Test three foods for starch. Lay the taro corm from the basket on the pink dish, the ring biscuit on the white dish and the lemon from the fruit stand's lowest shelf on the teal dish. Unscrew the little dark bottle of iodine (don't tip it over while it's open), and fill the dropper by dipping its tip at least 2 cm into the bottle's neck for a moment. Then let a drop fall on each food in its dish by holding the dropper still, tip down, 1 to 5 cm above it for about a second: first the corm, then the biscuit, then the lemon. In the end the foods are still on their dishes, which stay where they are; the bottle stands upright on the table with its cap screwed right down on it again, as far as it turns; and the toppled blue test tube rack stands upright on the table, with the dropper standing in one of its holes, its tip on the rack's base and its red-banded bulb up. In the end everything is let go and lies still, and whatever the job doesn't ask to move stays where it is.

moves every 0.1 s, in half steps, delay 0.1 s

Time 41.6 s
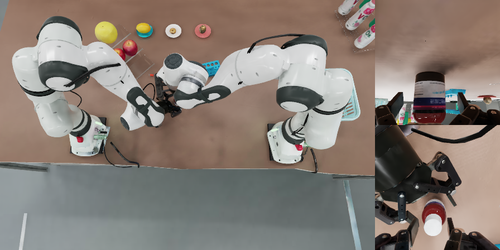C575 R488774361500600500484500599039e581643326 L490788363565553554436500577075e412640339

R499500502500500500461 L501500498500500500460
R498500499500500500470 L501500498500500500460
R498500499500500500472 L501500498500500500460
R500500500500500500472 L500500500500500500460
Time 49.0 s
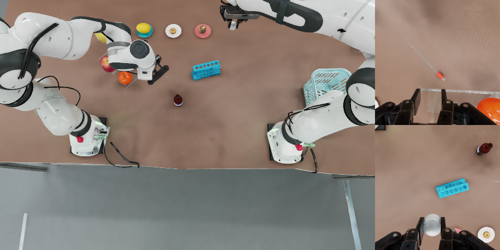C575 R548699410500600499400500502028e626626319 L453768399494596527430515430036e382627334

L490538515480470499500
L491532513484476500500
L493526508487482499500
L497514503493490499500
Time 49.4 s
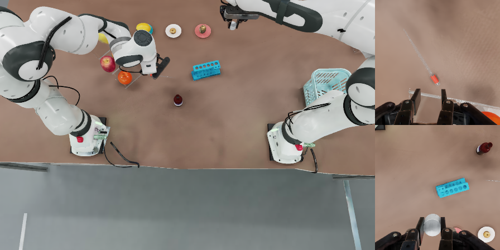C575 R548699411500600500400500502028e626626319 L451775402491599514445507417036e387629340

L497510503493492499500
L496510505493490499500
L495516506492488501500
L498516506494490500500
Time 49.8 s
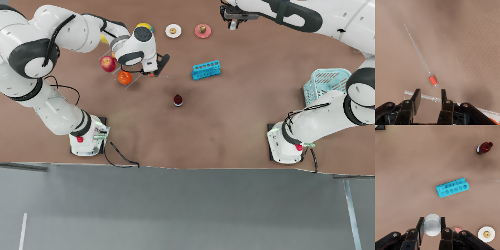C575 R548699411500600500400500502028e626626319 L450777403491599509451504413036e389630342

L497514503494490500500
L495514503493490499500
L497510503494494500500
L500504500
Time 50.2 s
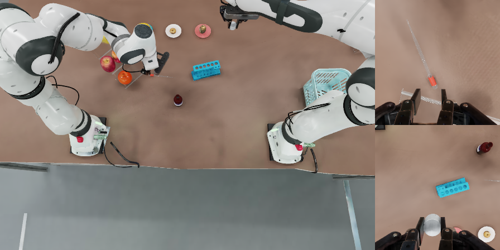C575 R548699411500600500400500502028e626626319 L449780404491599505457501410036e391631344

hold
hold
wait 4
L503514500
L504530501
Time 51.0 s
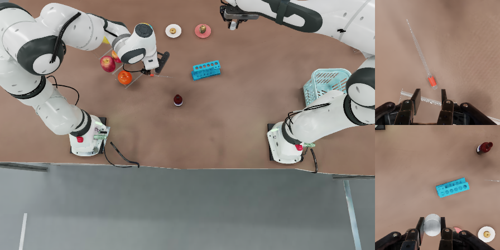C575 R548699411500600500400500502028e626626319 L449780403490599505457500410036e393632346

L502550504
L499556507
L496546507
L498534509
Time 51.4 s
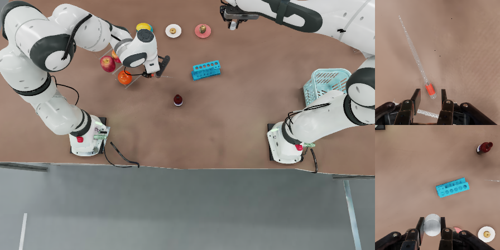C575 R548699411500600500400500502028e626626319 L449790403490599504457499410036e397635350

L500522506
L499520507
L499516504
L499514504
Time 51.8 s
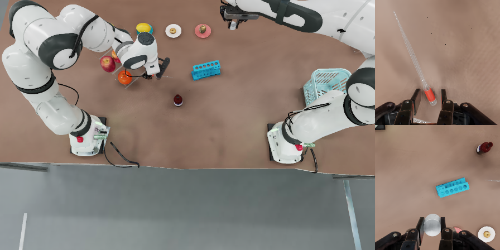C575 R548699411500600500400500502028e626626319 L449794404490599504457500410036e400637352

L499506504
L500502506
L499502504500498500464
L500502503500498500464
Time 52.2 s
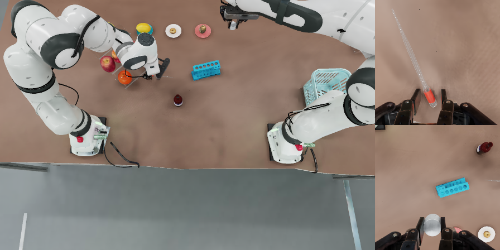C575 R548699411500600500400500502028e626626319 L449795404490599504457500410033e401638353

L500502503500500500467
L500504500500500500476
L498504499500500500486
L498504499500500500495
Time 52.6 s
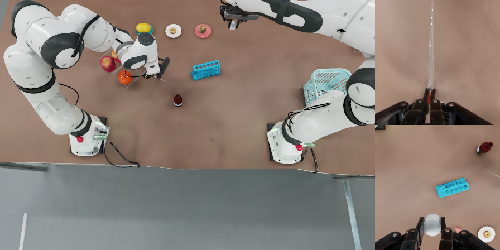C575 R548699411500600500400500502028e626626319 L449794404490599505457500410005e400638353

L498504499500500500495
L498504499500500500495
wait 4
L498474499
L498444499
L498416499
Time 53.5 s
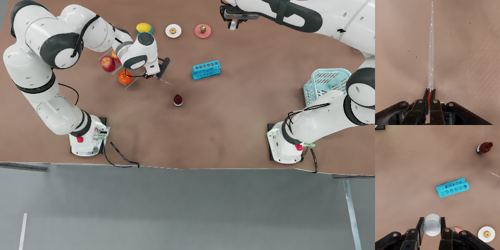C575 R548699411500600500400500502028e626626319 L449790404490599505457500410005e398636351

L498416499
L500456497
L501488498
L500504500
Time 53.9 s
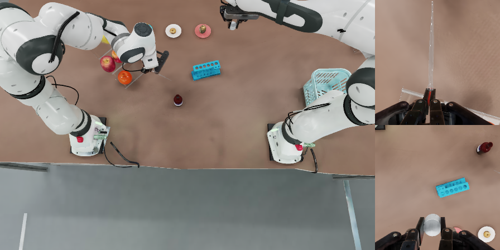C575 R548699411500600500400500502028e626626319 L448780404490599505457500410005e391631345

hold
L503496503
hold
hold
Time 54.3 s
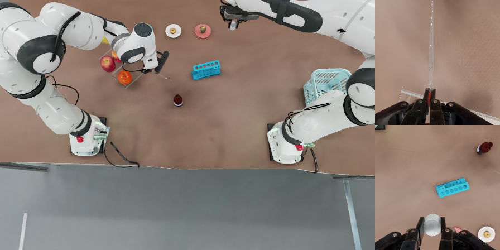C575 R548699411500600500400500502028e626626319 L449780404491599505457500410005e391631345

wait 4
L504478495505506504495
L507456492511512509495
L510420485519518514495
L513406482524522518495
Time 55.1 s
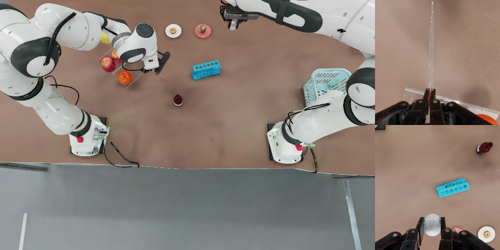C575 R548699411500600500400500502028e626626319 L450771403486598512450503414005e387629340

L514400481525522519495
L514402483525522519495
L520410480524522518495
L524416476524524518495
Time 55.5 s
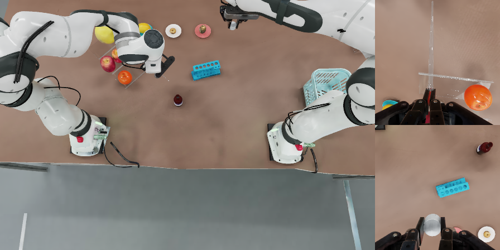C575 R548699411500600500400500502028e626626319 L454751398477592532434510425005e379626330

L533438465522522517495
L536456462521518516495
L541476459518516513495
L545482457518516513495
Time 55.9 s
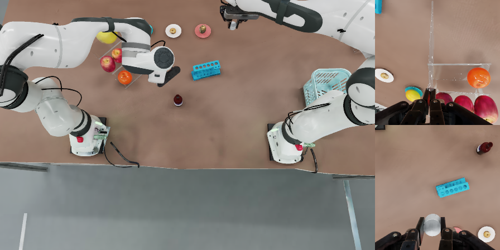C575 R548699411500600500400500502028e626626319 L461740390473583549422511438005e379626325

L548490454518516513495
L546496453518516513495
L548504454516516512495
L547508456518514510495
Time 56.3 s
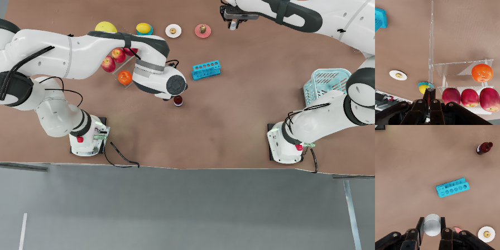C575 R548699411500600500400500502028e626626319 L470739380473574561414510450005e386627325

L548508454519516511495
L549504453518516513495
L545494457516516512495
L539488468513512509495
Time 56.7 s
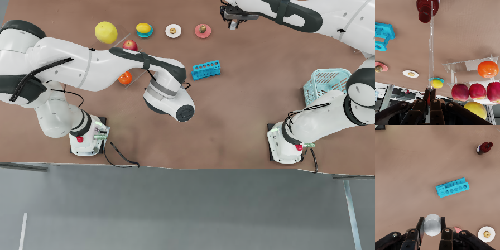C575 R548699411500600500400500502028e626626319 L480739369475564573408507462005e395630326

L529488475513510506495
L519494487507506504495
L526484480510510506495
L535468469513514509495
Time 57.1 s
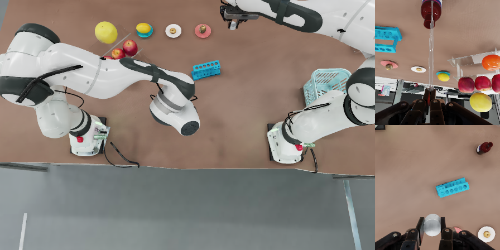C575 R548699411500600500400500502028e626626319 L484737366477558578405505468005e400632325

L528474471512510508495
L512494489
L502506513
L506504505
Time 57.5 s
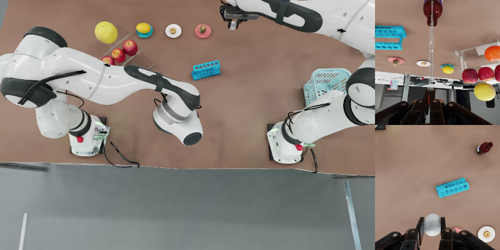C575 R548699411500600500400500502028e626626319 L487733362477553582404503472005e402633324

L505502497
L503502500
hold
hold
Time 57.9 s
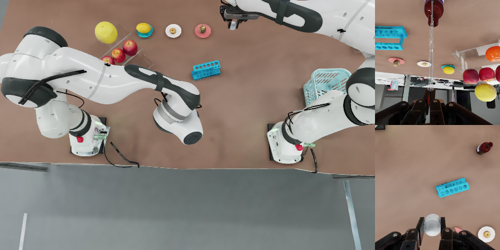C575 R548699411500600500400500502028e626626319 L487734362478553582404503472005e403633324

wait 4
L500500500507500501495
L502500501516500503495
L500502500529500507495
L503500500535500509495
